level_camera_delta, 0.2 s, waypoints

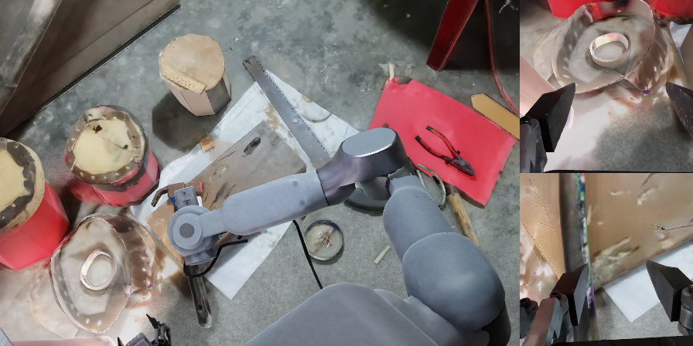R -137 1297 289, -5 98 17, 96 0 27, 52. L -271 1255 80, -51 60 61, 77 0 64, 74. Camera 1452, 0 95 33, 100 0 0

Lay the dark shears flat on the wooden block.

R534500507501499500501 L500500500500500500501
